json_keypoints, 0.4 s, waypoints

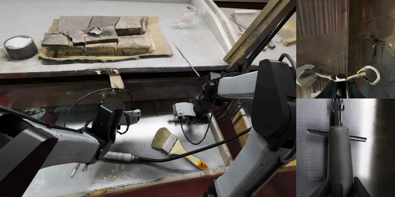R 320 -298 19, 14 19 -97, 99 -9 12, 25. L 389 8 89, 86 -14 -50, -50 2 -87, 11. Camera 46 -5 615, 55 -20 -81, -21 -97 10
{"right": {"points": [303.4, -320.5, 136.2, 297.9, -296.2, 16.7, 342.3, -300.2, 22.3]}, "left": {"points": [286.4, 24.5, 148.7, 381.6, 8.7, 75.7, 397.0, 8.0, 102.6]}}

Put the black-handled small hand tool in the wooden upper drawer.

{"right": {"points": [313.7, -322.8, 167.1, 328.2, -303.3, 49.2, 347.8, -304.9, 53.0]}, "left": {"points": [286.4, 24.5, 148.7, 384.3, 8.5, 80.5, 394.3, 8.2, 97.9]}}
